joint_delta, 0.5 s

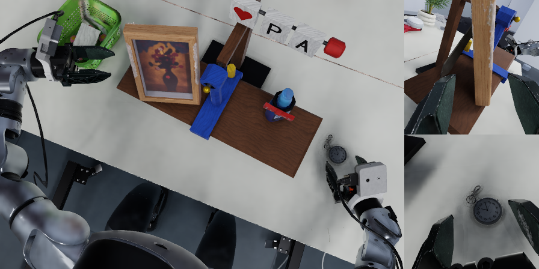R joints -28 -80 49 23 68 -11 32, 328 -274 48, 71 45 -53, 54 -84 0, 60. L joints -41 71 -29 43 -78 14 -88, 309 223 172, 38 -93 2, -85 -34 39, 49. Camera 133 -37 833, 18 7 -98, 37 -93 0

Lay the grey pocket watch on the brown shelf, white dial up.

R514520507530497493485499 L500504492501490496502501
